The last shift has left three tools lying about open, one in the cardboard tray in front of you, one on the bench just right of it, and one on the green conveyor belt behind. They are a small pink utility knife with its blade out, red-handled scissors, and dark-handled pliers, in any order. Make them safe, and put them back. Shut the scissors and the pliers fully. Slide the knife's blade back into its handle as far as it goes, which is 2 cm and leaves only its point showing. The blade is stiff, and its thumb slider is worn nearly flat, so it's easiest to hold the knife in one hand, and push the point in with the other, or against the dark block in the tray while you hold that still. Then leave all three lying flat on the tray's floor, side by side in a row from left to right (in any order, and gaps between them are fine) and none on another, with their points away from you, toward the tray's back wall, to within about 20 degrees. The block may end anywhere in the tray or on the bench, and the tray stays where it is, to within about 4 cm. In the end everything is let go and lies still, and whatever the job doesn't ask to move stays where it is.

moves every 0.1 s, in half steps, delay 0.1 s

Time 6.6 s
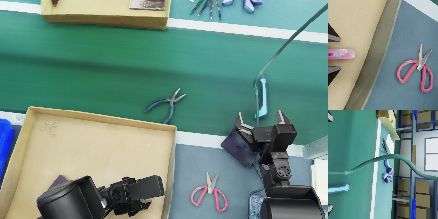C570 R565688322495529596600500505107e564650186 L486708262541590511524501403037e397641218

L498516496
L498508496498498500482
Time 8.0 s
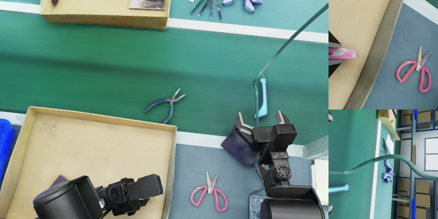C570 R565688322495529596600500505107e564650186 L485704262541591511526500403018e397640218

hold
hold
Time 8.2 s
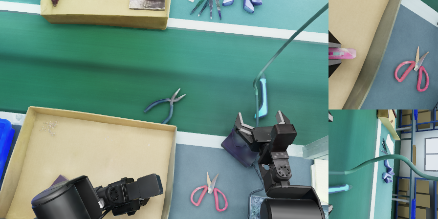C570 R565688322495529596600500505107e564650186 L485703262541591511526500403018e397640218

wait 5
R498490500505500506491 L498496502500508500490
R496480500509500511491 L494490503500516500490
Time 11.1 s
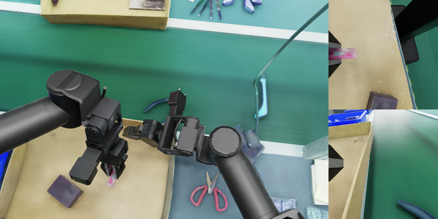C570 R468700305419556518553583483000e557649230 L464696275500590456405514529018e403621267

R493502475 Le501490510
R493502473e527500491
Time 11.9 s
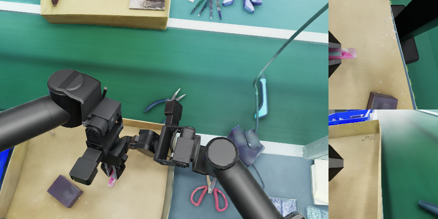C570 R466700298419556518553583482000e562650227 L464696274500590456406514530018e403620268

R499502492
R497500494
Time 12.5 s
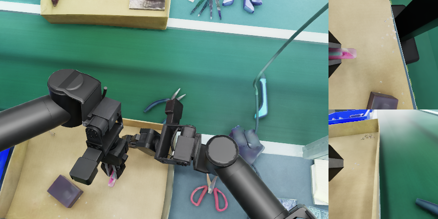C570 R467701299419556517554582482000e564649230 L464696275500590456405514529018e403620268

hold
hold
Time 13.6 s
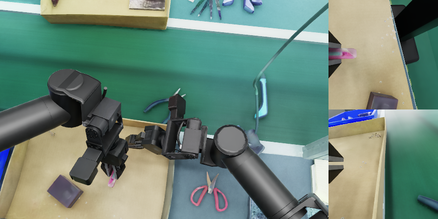C570 R471698297419558508556580481005e568646234 L464696274500590456406514529018e403620268

R597472471463462476511e527444580
R596480459461466474519e525448566
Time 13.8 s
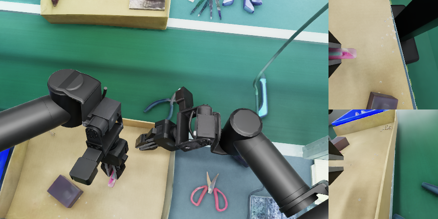C570 R482693294424564486565573479013e572641243 L464696274500590456406514529018e403620268

R597490451462472468514
R600500435466478463522 L503508508500496504490
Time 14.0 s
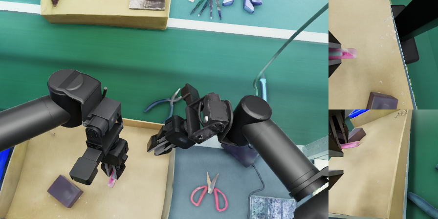C570 R492691289433567468574563477024e575636249 L464696274500590456406514529018e403620268

R599504427472484461516 L506518515501492508490
R598510419481492456523 L509530527504486516490
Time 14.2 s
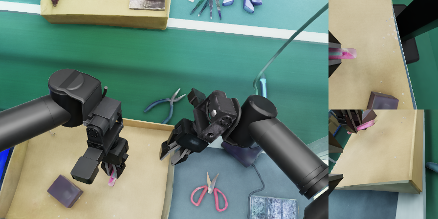C570 R502690282446571455584549475037e580633249 L464697276499590456405513528018e404621268

R594514417491496455516e597460469 L510538535504480522490
R587520416503500455519e595454466 L509542527504486514490
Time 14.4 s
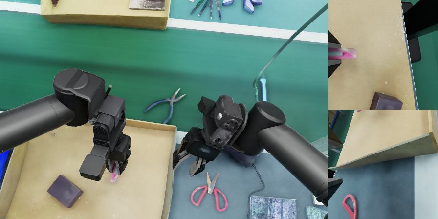C570 R512692275458576450591533474050e588631246 L465700279496590458403506522018e406622269

R588526424513500452512 L506542515501492508490
R566528437512498462511 L502536504
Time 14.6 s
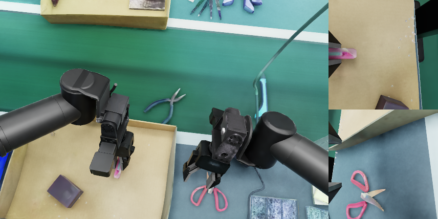C570 R522694267472584453595517474061e597627242 L466704282494591458402502517018e409623270

R550532446511498471506 L502532500
R530526465508498483500e524476497 L500522500500500500518
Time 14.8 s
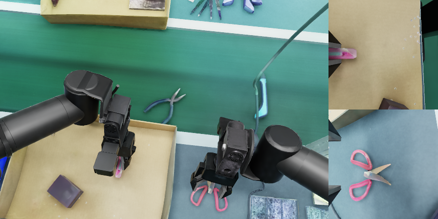C570 R528697262484589457597505475067e602625238 L466708282494591458401500516018e412624270

R518518476503498492500e517474512 L500514498500500500518
R514506496501498494500 L502506498500500500514
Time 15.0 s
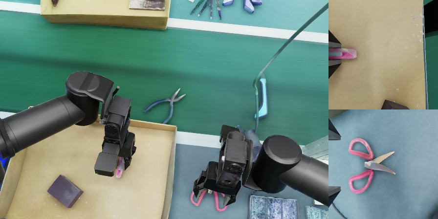C570 R531700258488590458597501475069e604623238 L466710282494591458401500516025e412625270

R504502500
hold
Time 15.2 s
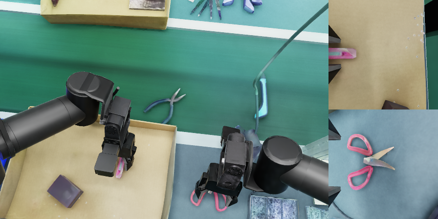C570 R532700258490591459597500475069e605622238 L466710282494591458401500516033e413625270

hold
hold
hold
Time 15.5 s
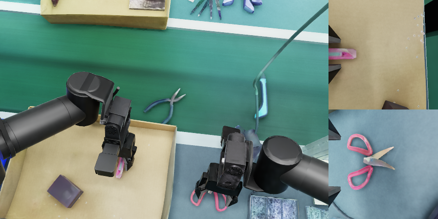C570 R532700258490591459597500475069e605622239 L466710282494591458401500516033e413625270

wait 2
L500492500
L500482502
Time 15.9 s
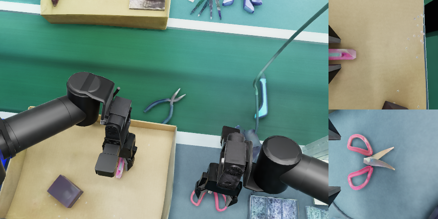C570 R532700258490590459597500476069e605622239 L466710282494591458401500516033e413625270

L505460511504504500505
L510442521508506499505
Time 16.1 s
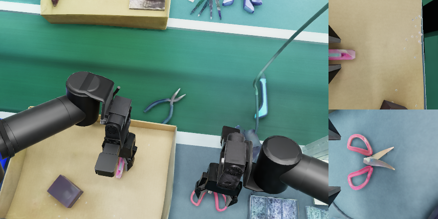C570 R532701258490591459597500476069e605622239 L466708282493591458401500517034e412624270

L531434549519514494518
L546432571529520491516
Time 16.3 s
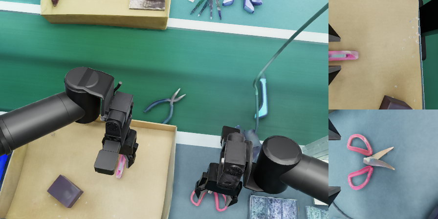C570 R532701258490591459597500476069e605622239 L468702285492592462402500520040e411622272

L563446596537526486529
L572464609540530482522
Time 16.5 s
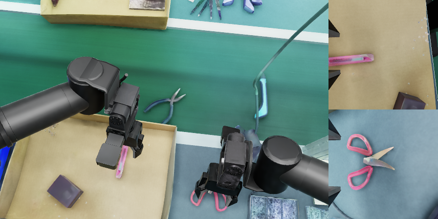C570 R532701258490591459597500476069e605622239 L471697290492595470403500525050e412620274

L575486613540530480531
L573502613540528478521
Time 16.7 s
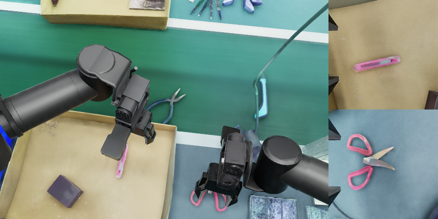C570 R532701258490591459597500476069e605622239 L480694304498599489408502539073e418618278

L563520598534524478525
L555530585528522481515
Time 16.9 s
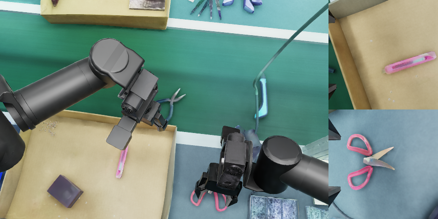C570 R532701258490591459597500476069e605622239 L488696315505600503413503549090e424618280

L541540562521516486513
L531542547515512488507
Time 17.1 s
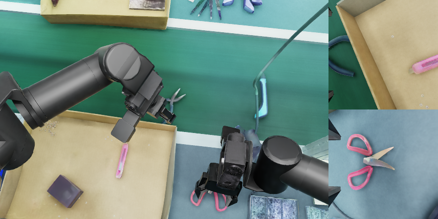C570 R532701258490591459597500476069e605622239 L493700323513598512417504556101e428618281

L517538526508508495500
L508526515504504498500
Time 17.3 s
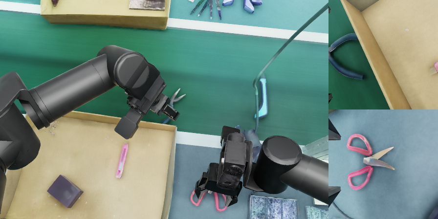C570 R532701258490591459597500476069e605622239 L496704327517597516419505559106e430618281

L503510508
L498502502
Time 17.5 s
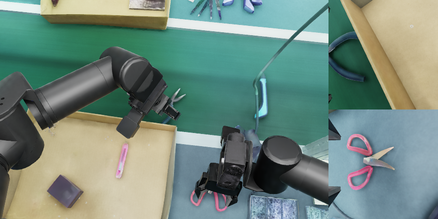C570 R532701258490591459597500476069e605622239 L497707328518597516420505560106e431618281

hold
hold
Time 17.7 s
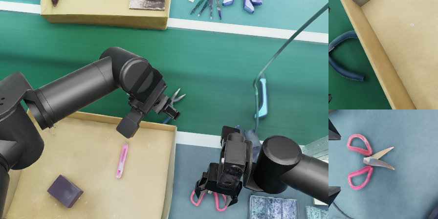C570 R532701258490591459597500476069e605622239 L497707329518597517420505560106e431618281

R497510494 L502512502502506502500
R495520489 L504524504502514504500
R492536483 L506540503503518506500
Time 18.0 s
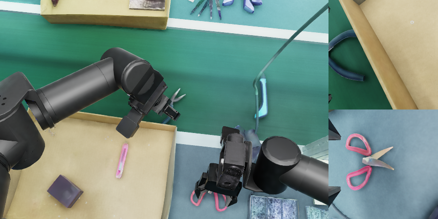C570 R532702257490591459597500476069e605622238 L497709329518597517422504563106e433618282

R490548483500498500500e487504513 L505548506505516506500
R494544485e488500517 L500546500502510504500
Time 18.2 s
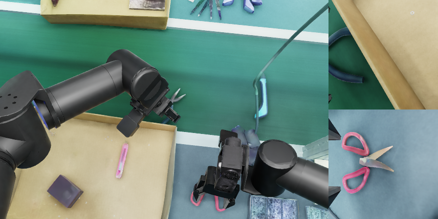C570 R530706256490591459597500475069e604623239 L498713329518597517426502568106e436618282

R502534496 L498538500
R502522502 L498526500
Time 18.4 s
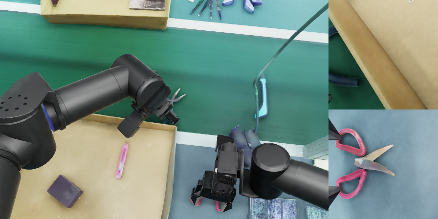C570 R530710254490591459597500476069e602623240 L498717329518597517428501570106e438619282

R498514500 L500516498
R498502502500500502484 L498498498500502502479
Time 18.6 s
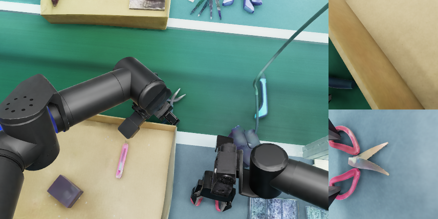C570 R530712255491591459597499476069e602624240 L498719329517597517428501570106e439620281

R500494502500500502484e502486514 L496484496500502502479
R502492504500500500472e504484516 L496478498502500500467
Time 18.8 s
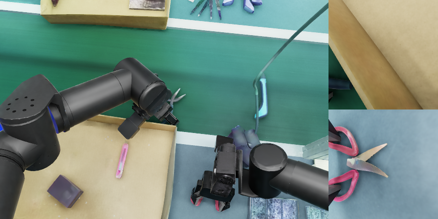C570 R530713255490591459597500476061e601624241 L498719329517597517429500570096e439620281

R504492504500498498480 L496482498500500500478
R502494504500500500471 L500486496500500498469
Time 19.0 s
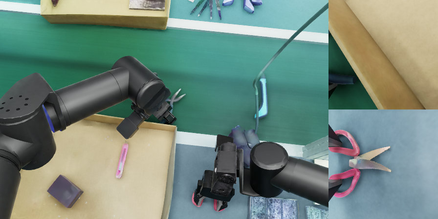C570 R530712255490591459597500476045e602622242 L497717329516597517429499570077e437619282

R500496502500500500480 L500488498500500498478
R502498502500500500474 L502494498500500500469
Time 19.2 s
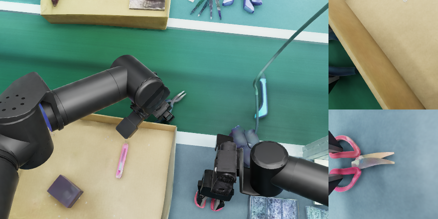C570 R530711255490591459597500476029e602622243 L497716329517597517429500570059e437619282

R502500500500500500482 L500498498500500500478
R502500500500500500484 L502498500500500500480
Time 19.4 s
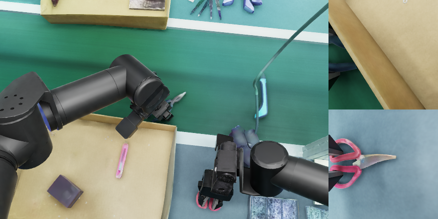C570 R530711255490591459597500477024e602622243 L497716329517597517429500570053e436619282

R502500502500500500484 L502498500500500500480
R502500502500500500484 L502498500500500500480
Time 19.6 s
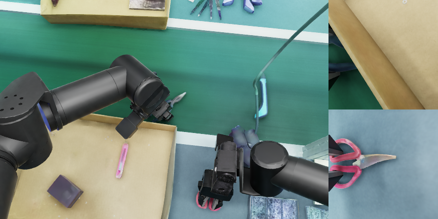C570 R530711255490591459597500477024e602622243 L497716328517597517429499570053e436619282

R502492500 L502490500
R500482500 L500482500
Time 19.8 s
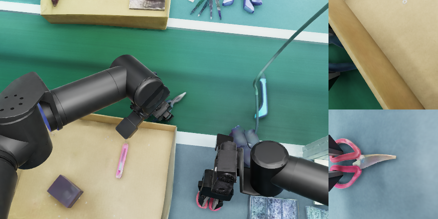C570 R530711255490591459597500477024e602622242 L497715328516597517429499570053e436619282

R498464500e511478509 L500464504
R496448504e515470510 L500448504
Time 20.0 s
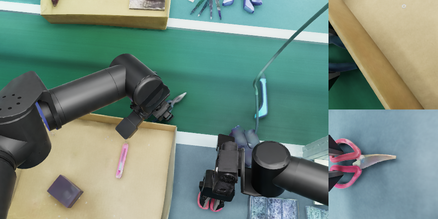C570 R531709255490590458597499476024e603621242 L497713328516597517429500570053e435618282

R499466506 L503462506
R496488502 L503486506
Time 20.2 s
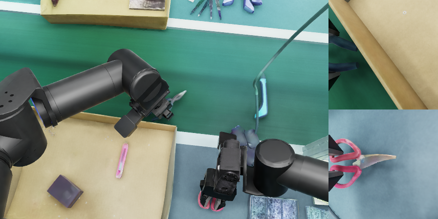C570 R531704255490591459597500476024e605618243 L497709328516597517429500570053e434617283

hold
hold
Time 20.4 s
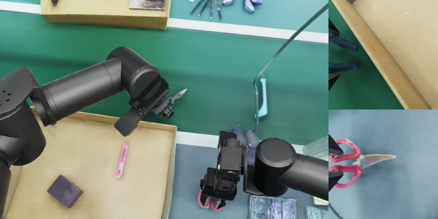C570 R531704255490591459597500476024e605618243 L497708328517597517429500570053e433616283

L498486502
L498474500
L496442498500496498490
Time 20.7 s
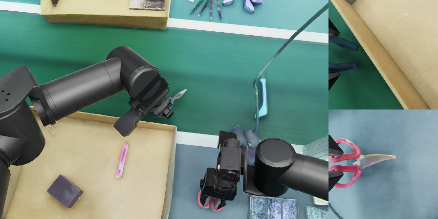C570 R530704255490591459597500476024e605618243 L497707328516597517429500570053e432616283

L493418495
L478398486502490498490
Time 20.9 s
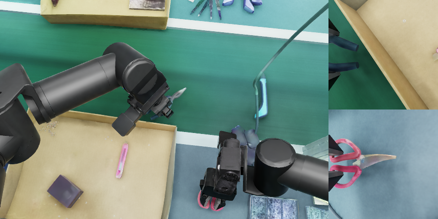C570 R530704255490591459597500476024e605618243 L496701327516597516428500569053e430614283

Re499488512 L465390472502484500490
R496488502e500484514 L444404452502476498490
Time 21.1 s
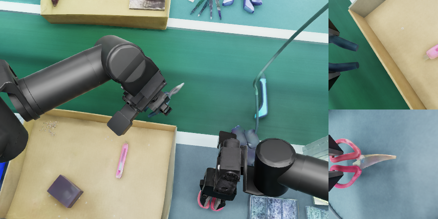C570 R530704255490591459597500476024e605618243 L495693326515597517426500567053e426613283

R492478505 L435420439502472498490
R471456511 L421450422500468500490
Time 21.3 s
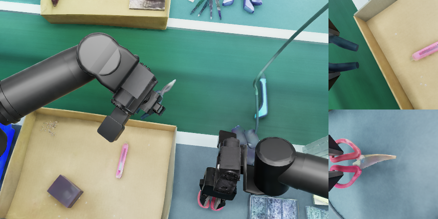C570 R530702255490591459597500477024e605616245 L487680319513597520418499558053e414612279

R454440519500500504490 L416468417500464498490
R421436533503498508490 L412496409498464498490
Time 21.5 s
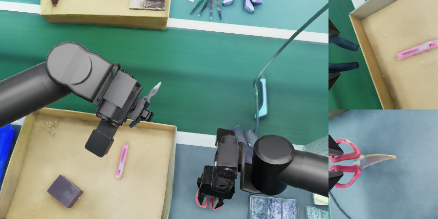C570 R527697256490590458597499476024e604615247 L479675312511597522412499547053e403612273

R404442539503498506490 L410514411500464500490
R392462542503498508490 L418538414500466502490
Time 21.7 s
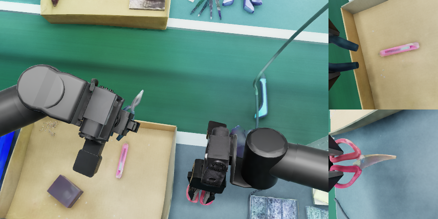C570 R519691259489590458597501477024e600615251 L470675304508597523406500534053e392612264

R392486544503500506490 L425552420498470500490
R402510539502500504490 L438564430496476500490
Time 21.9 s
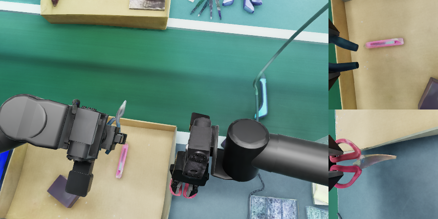C570 R510688263487590459597504478024e595617255 L463678298505597525403499524053e385611257

R409522536503498506490 L443570442498478502490
R429538530 L461574452498484500490
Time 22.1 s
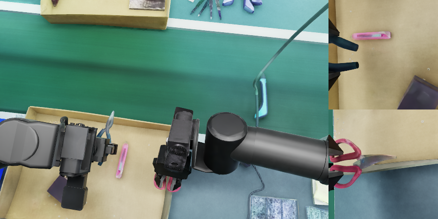C570 R497689268485590460597506478024e584619260 L455686290503597525401500513053e380609249

R440550523 L467574459496488500490
R457556513500500502490 L477570472496490500490
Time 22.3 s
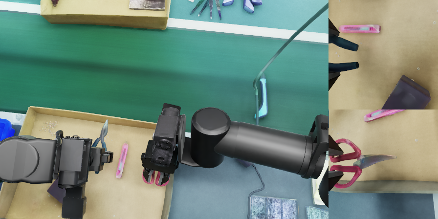C570 R490693271484591461597507478024e577621263 L452693286502597525400500508053e378609245

R467556510 L480566478498494502490
R483554506 L488556485
